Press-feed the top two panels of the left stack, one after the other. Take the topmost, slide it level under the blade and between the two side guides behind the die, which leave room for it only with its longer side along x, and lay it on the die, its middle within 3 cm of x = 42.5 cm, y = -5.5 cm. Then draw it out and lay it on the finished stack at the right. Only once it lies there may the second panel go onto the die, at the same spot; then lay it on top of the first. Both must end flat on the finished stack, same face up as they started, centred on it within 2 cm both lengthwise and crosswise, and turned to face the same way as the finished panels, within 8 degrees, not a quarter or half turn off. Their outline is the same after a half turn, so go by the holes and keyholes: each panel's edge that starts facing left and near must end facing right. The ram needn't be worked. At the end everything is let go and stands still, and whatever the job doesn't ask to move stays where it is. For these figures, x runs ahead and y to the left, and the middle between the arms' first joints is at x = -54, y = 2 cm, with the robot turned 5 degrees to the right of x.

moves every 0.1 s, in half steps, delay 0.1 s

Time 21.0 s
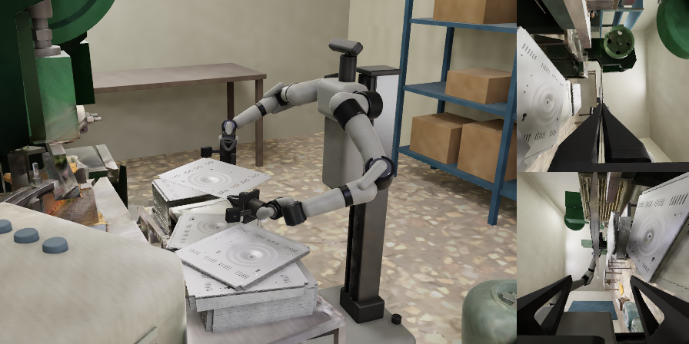C520 R475664730502502400497600502089e536616807 L485664633429497570503400499002e594632612

R487488509496506491500 L535480472503512496498
R484492490498506496500 L523480484504508500498
R484494459 L508480494508504503498
R487494437 L501480497506500504498
R489488423493504499500 L495480498506498504498
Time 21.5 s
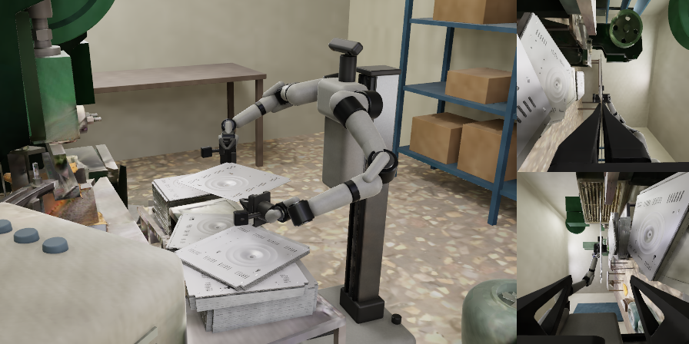C520 R475664724501502400500600502089e535617806 L490663630433500574500400500002e594627609

R485486425496504500500 L495484498506498504498
R485486443496504500461 L495484498506498504498
R488486461496504500461 L496484500506498504498
R488492481499504498476e488494495 L496486500506498504498
R492494488e489492496 L498494501
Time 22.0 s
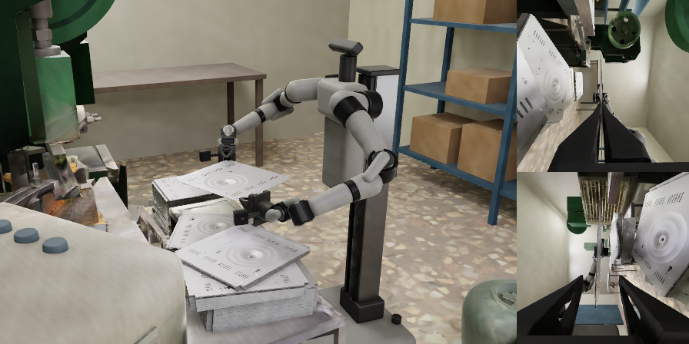C520 R475663714501501400499600501048e534622804 L489662630432497574501400498002e594627609

R488492495
R487492495
R489494496
R489494496
R491498500
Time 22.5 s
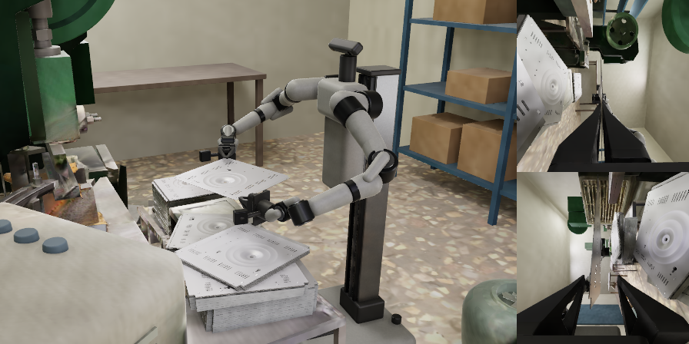C520 R474662713500500400499600500049e534621803 L489661630432496573502400497002e594627609

R494502501
hold
hold
hold
hold
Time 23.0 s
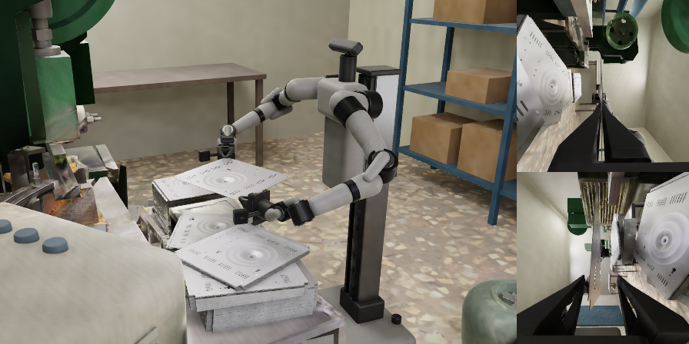C520 R473662714499501400499600501049e533620803 L489661630432496573502400497002e594627609

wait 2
R500494500500500500481
R503488501500500500481
R503484501500500500491
R505484502
R505490502503498501470
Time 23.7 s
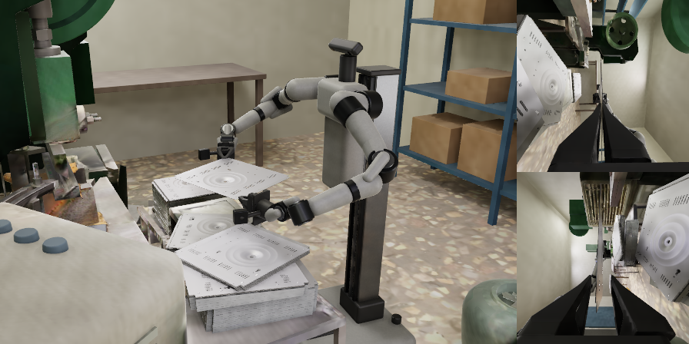C520 R473660714498500400500600500023e533619804 L489661630432496573502400497002e594627609

R504496500503498501470
R504498498501498502484
R504496498
R504498498
R504498500
R502496499 L500500500500500500525
R502498499 L500500500500500500525
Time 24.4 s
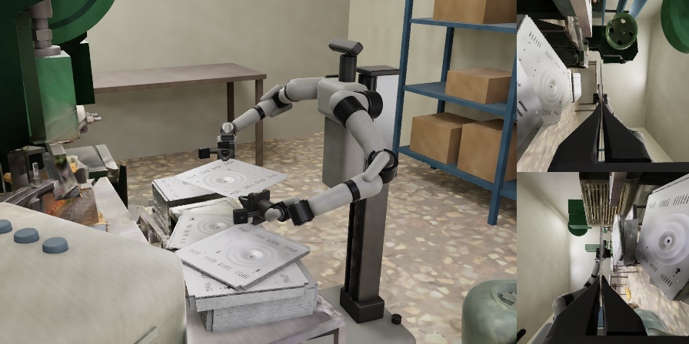C520 R473660714499501400499600501002e533618804 L489660630432495573503400496008e594627609

L500506500497502499518
R502494499 L501508497
R500494500 L501506497
R499494498
R497494499 L501504497
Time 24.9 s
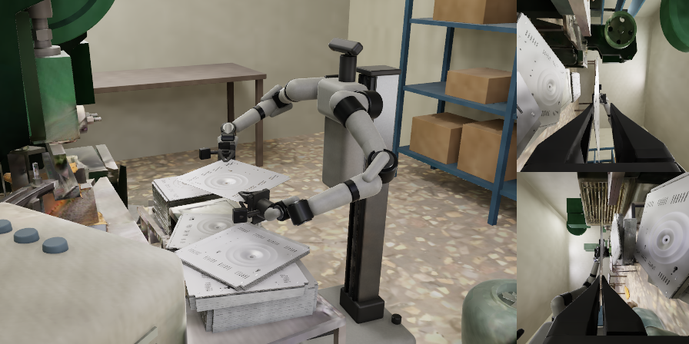C520 R474661714499502400499600502002e533618804 L489660631433495574503400496025e594627609

R497494499 L506502490
R498496501 L513502485
R492506506498504501498 L530504465
R487516513496508502498e500496500 L544504445
R479534526496514502498e503502501 L501500493493484499500
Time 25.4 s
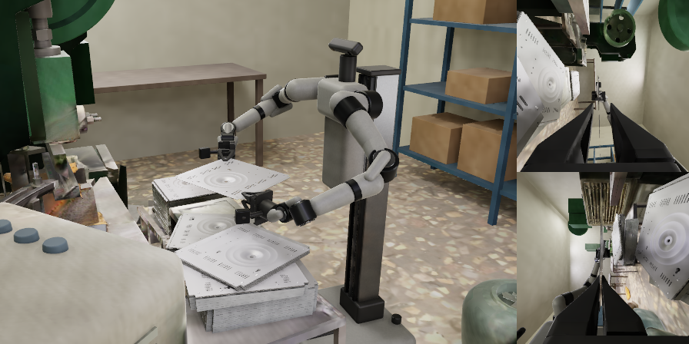C520 R472660715496498400498600498002e534619804 L493660625431496573504400498025e598627609

R478548533499516503498 L451492553487472502500
R469562551497524504498 L447496595487462506500
R461572566496530504498 L466522595489452505500
R460582582494538505498 L506554575493446499500
R464580589492542506498 L527556558494446501500e562550539
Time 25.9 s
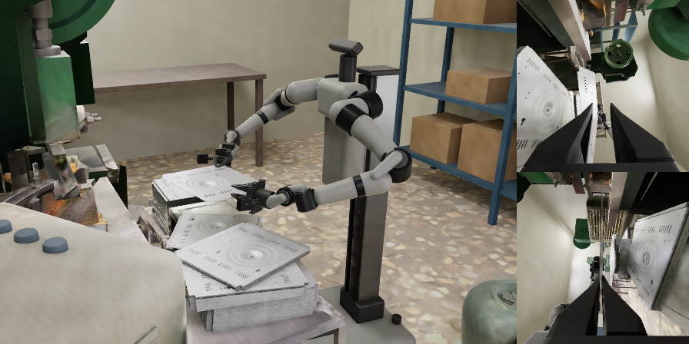C520 R463673729474493404493600495002e537623805 L482659640410495543510401510025e608630612

R470574602494544505498 L548560539496446502500e565556550
R475568608493546504498 L557560525501444502500
R483554615493550504498 L572564511505444502500
R489548617494550501498 L581562498507442501500
R504546621496550497498 L590562475510442502500
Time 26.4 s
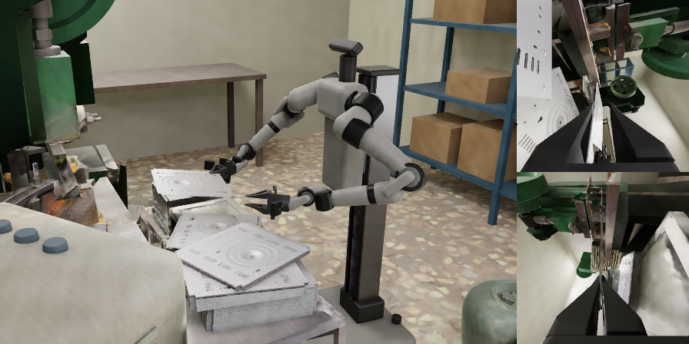C520 R456687756436484424485599491002e549631806 L497672643401492494507402519025e624643626

R512540623497552499498 L598560463513444503500
R521534619499552498498 L602554441512446501500e549506549
R536540609494554492498 L603552429513450500500e541492529
R551554600494554487498e624578452 L592544423515460499500
R549548599495556489498 L585536415514466497500
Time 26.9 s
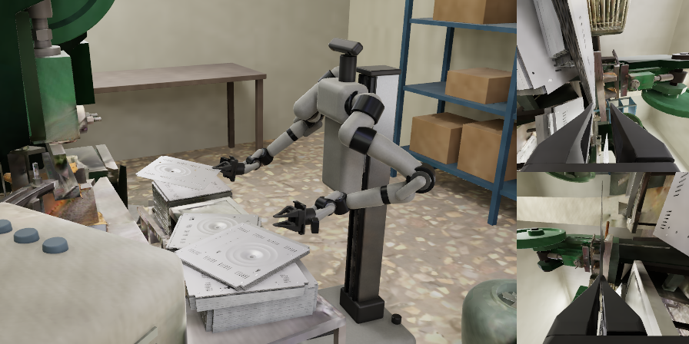C520 R460695790407485468485599497002e572644801 L523686625415495447501400507025e637647640

R544538581496554493498 L562512422509474500500e535482512
R542532571496554493498 L547508441507482501500
R544540561496554491498e564554417 L533506459506488499500
R546550553496554488498e551556405 L523502471504492498500
R543556532497552490498 L509496487
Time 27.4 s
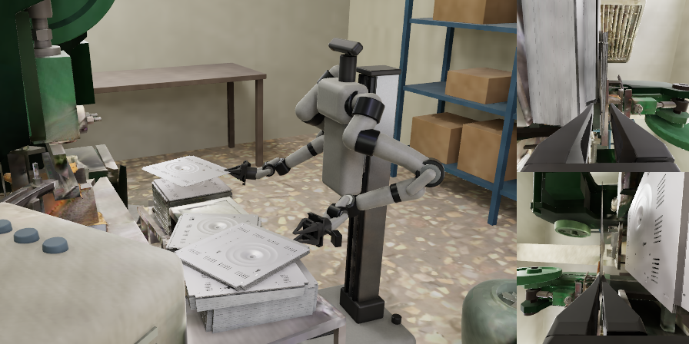C520 R472706808402492516492600501002e588656785 L532689613423499436500400501025e641643639

R532550515498546492498 L502494495
R519542497499534494498 L500494496
R513534491500524496498e493536414 L500494496
R507524492500516496498e491532418 L500492496
R507524496498516496498 L501494497
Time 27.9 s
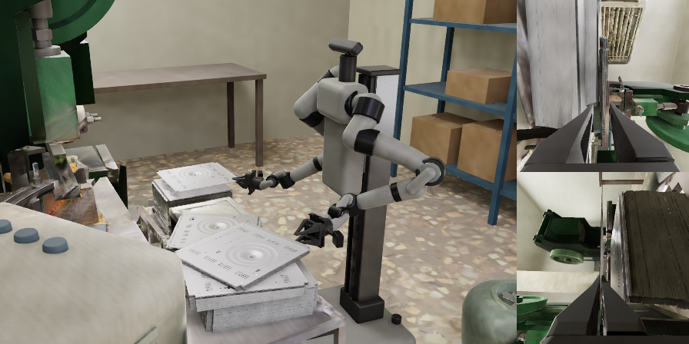C520 R477715810409497542497600500002e591664769 L532688612423499436500400502025e640641636

R503514496501508497498
R497504495
R495500489
R493500490
R493498490
R493500490
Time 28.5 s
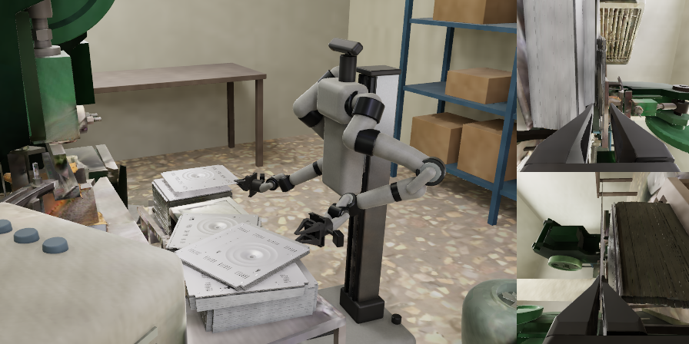C520 R478716810411497545498600501002e590665764 L532688612423499436500400502025e641641636

R496500493
R497500495
hold
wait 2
R500506500 L502502490500498500500
R500512500499500498498 L504500480500496500500
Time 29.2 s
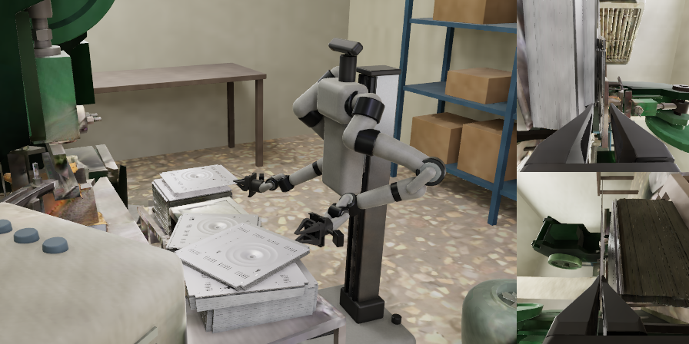C520 R477717810410497544498600501002e589666763 L532687611424497436501400503025e641642638

R499526503497500495498 L510504457500490500500
R498536501496500496498e478512473 L515508441503486501500
R498530501e477512467 L513510431503488501500
R501520502 L509510433504492498500
R503510505499502498521 L507510447503494496500
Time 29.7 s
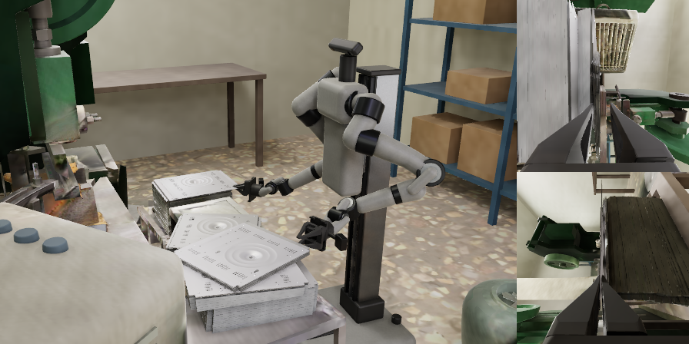C520 R476722809410499543499600499002e586667760 L534686598429496430502400504025e642645643

R504506507499500498521 L504510467e501520533
R505506506499500498515 L499510485e500516527
R506508504e498502487 L502508490
R519510506e505502484 L498504496
R529514510497504495500 L497504499
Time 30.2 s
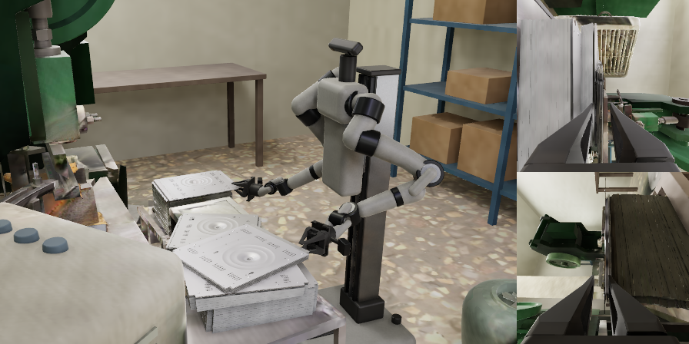C520 R476721810410497543497600500021e587667760 L535687594430497428501400503025e642648648

R552514510497502495500 L497504499e500516531
R576512518 L497504499e498522541
R565518555494492479500 L502502495
R542524584487486464500e513488536
R500512605488480457500e472490561 Le497518539
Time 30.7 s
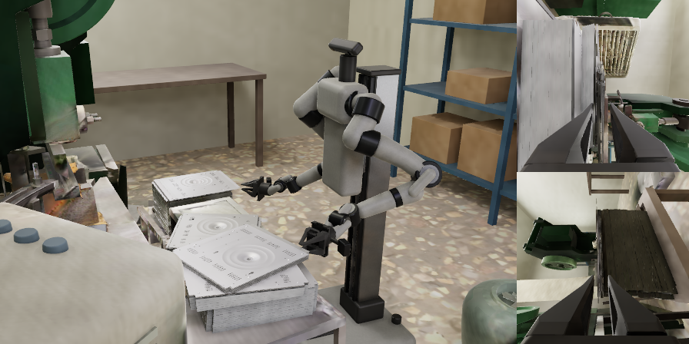C520 R488724820408512539511599496021e589665763 L534687593430497428501400503025e642650652

R471518599486476458500 Le495524554
R455516576487476464500 L504504500
R457504575492482470500e412482566
R465502542494490483500e426494526 Le493518544
R471504514497494490500 Le491522554
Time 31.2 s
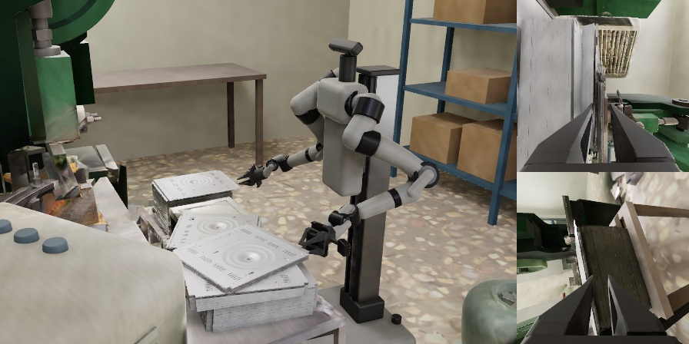C520 R478726839410539521538592491021e576662779 L534687593430497429501400503025e642652658

R489512496496496493500 L502504499
R509516500498498492500
R512512501
R511510499
R511512499
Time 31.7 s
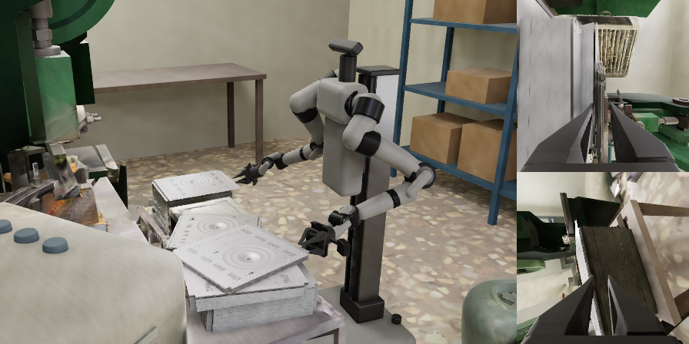C520 R477726839411540520539592491021e572661780 L534687593430497428501400502025e641654662

R511510499
R509508500
R506504499
R504504500
R503502501
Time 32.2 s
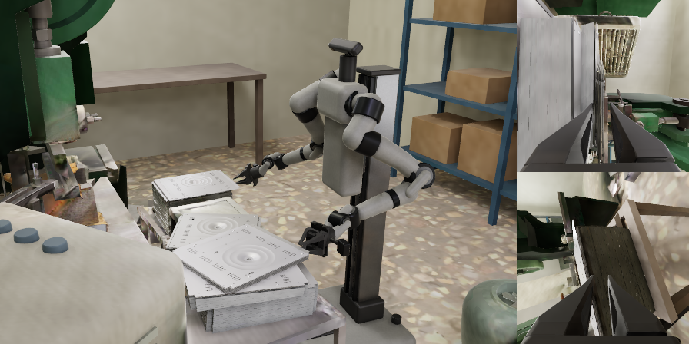C520 R477727838411542519541591491021e572661780 L534687593430497428501400503025e640655662

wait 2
R494502496 L501500493
R485502492 L500500487
R475500486 L499500480
R466498481e471510477 L499502480e485516523
R462496481e465510475 L498502479e480520532
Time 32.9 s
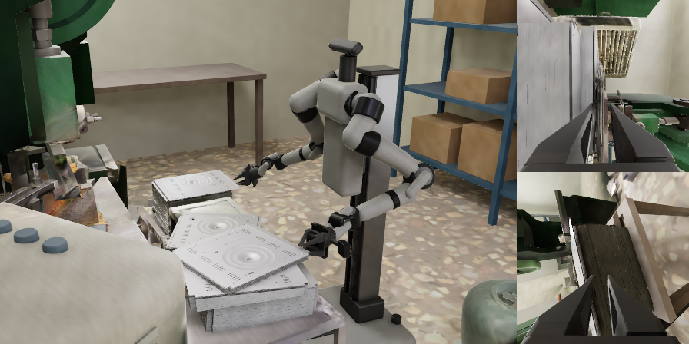C520 R474728836412543519543590492021e570662779 L534687589430497429501400503025e639656663

R462496481 L503502479
R467498483 L501500479
R465496484 L498498483
R466496481 L498500492e483514524
R468496485 Le483516533
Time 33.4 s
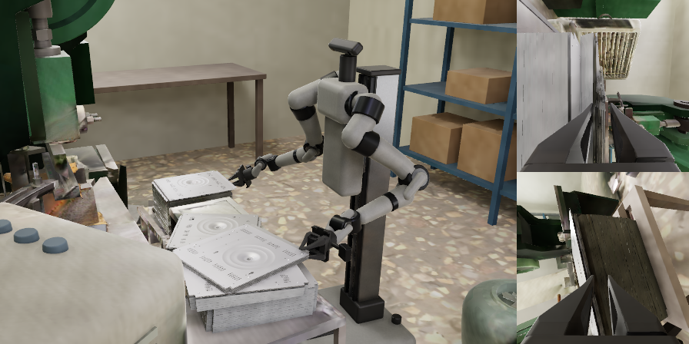C520 R467728833412543519542590491021e565663776 L534687586430497429501400503025e636658666

R480498492
R488496495
R503496501
R514496506
R537490515500502504500
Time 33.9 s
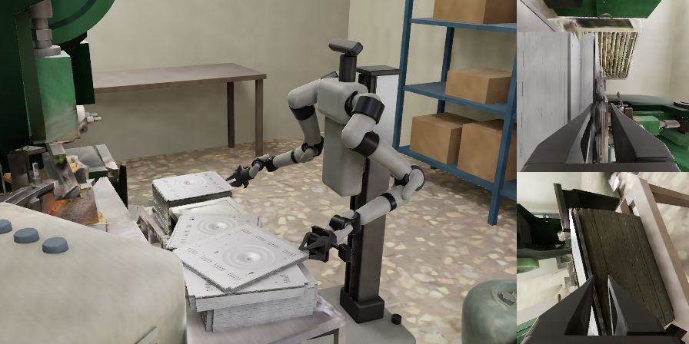C520 R466728832412543519542590492021e566663775 L534687585430497429501400503025e634660669

R561484524501502506500 Le487510520
R554460509501502515500 Le484510526
R533438490502502521500e548514458
R514444484501500520500e529514459
R505464487502500513500
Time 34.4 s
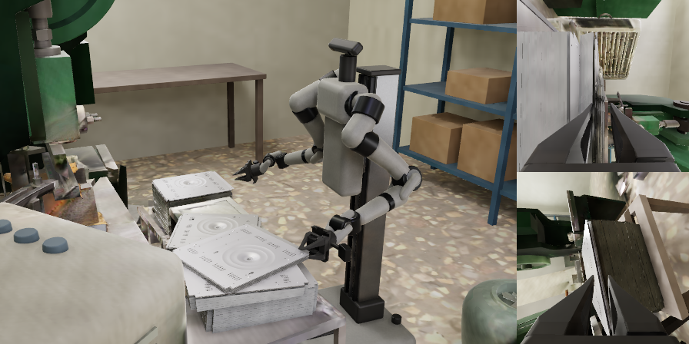C520 R477718834408533520533594493021e575664772 L534687586430497429502400503025e633661672

R498482492501500506500
R500490500 Le489506514
R500494500 Le489506514
R500494500
R498494501
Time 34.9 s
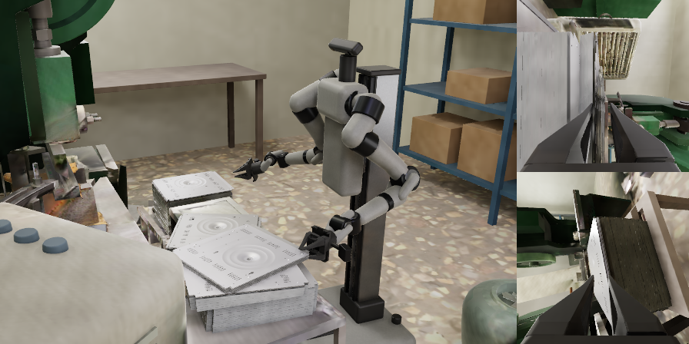C520 R477717833407532520531595493021e576665770 L534687585430497428502400503025e632661673

R498494501
R498494501
R497496499
R497496499
R500498500
hold
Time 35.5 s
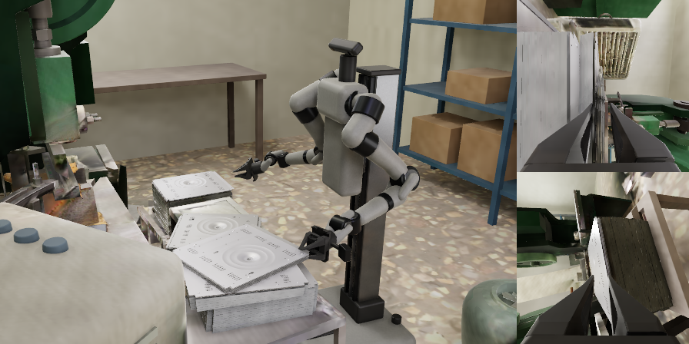C520 R477716833407531520530595493021e576665769 L534687585430497429501400503025e632661673

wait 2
L500506500
L500512500
L500514500
L497512504
L496506504e490506512
L496504506e491504513
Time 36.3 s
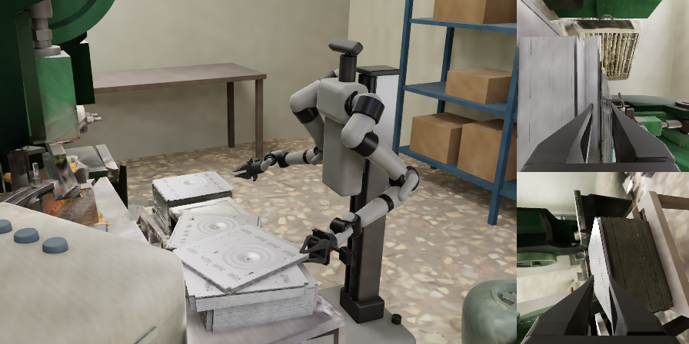C520 R477716833407531520530595493021e576665769 L534689585430497429501400504026e631662674

L497504513
L499504516501498502500
L495504525
L494506532503496501500
L493510539
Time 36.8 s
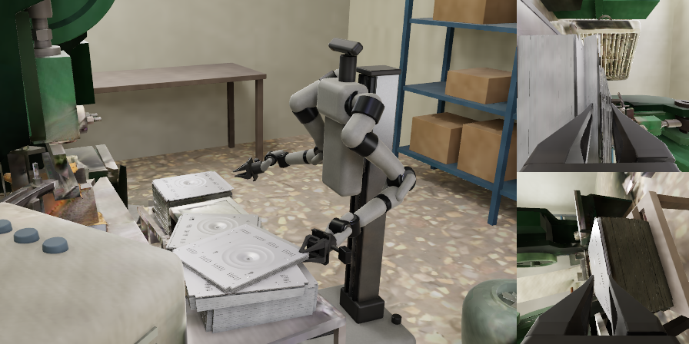C520 R477716833407531520530595493021e576665769 L534689586432496427501400505026e629663677

L491508540
L494508538503498501500e495500531
L493510539505496502500e494500534
L493510539505496502500
L493510539
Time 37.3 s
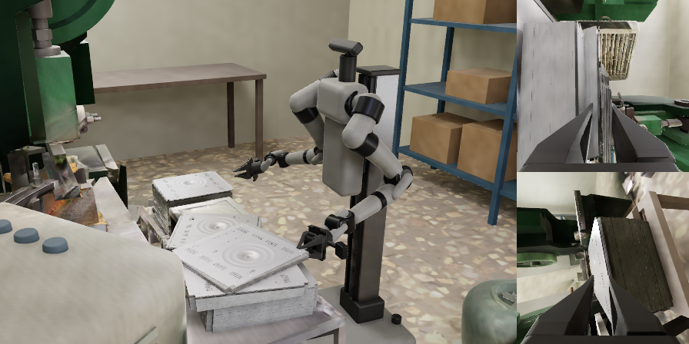C520 R477716833407531520530595493021e576665769 L533689593434496425501400505026e628663682

L493510539
L493508539505498502500
L493508539505496502500
L494510538
L494508538
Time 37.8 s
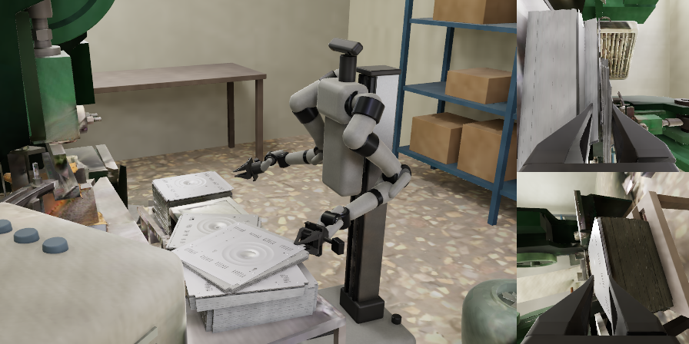C520 R477716833407531520530595493021e576665769 L531689600435496424501400505026e628662686

L494506538504498503500
L494508538504496503500
L494506537e510494502
L494504537503498501500e513494494
L493504539503498501500
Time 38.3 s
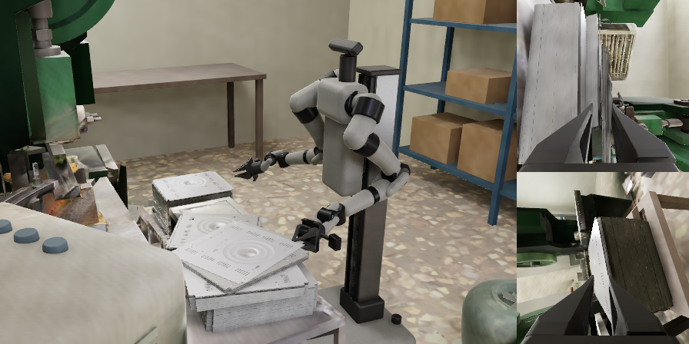C520 R477716833407531520530595493021e576665769 L530690606438496422501400504027e628662688

L493504539
L494504537e511494495
L496506533503498501500
L494506534
L496504524e509496491
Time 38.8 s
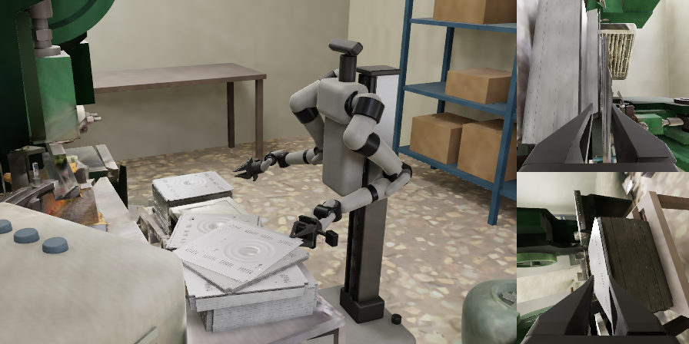C520 R477716833407531520530595493021e576665769 L529690611439496421501400504027e629661688

L499504516e508498489
L498496514
L498490514
L498486514e516496474
L497480513e519494466
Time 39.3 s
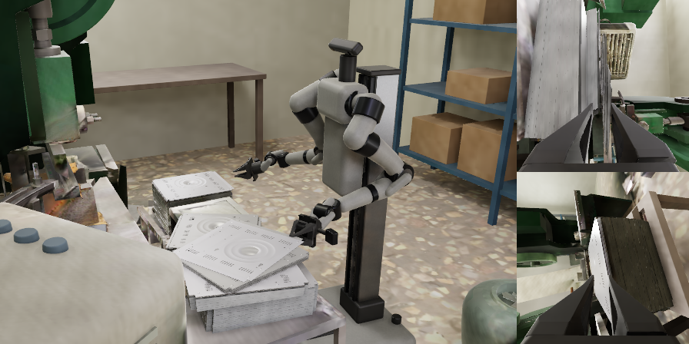C520 R477716833407531520530595493021e576665769 L530689612440496420500400505027e631661686

L495488512
L492492511
L495500512
L495500512
L496500511
L496500511
